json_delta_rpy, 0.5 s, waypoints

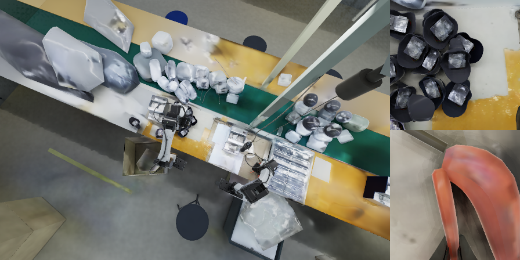R 224 -386 15, 10 -2 -99, -29 -96 -1, 7. L 278 301 301, 46 -2 -89, 0 -100 2, 98. Camera -29 76 1343, 25 10 -96, 42 -91 2

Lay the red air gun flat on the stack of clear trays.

{"right": {"position": {"x": 16.8, "y": -32.0, "z": 120.6}, "rotation": {"roll": -1.8, "pitch": -3.4, "yaw": -1.2}, "grip": 0.00}, "left": {"position": {"x": 0.0, "y": -0.1, "z": 0.1}}}
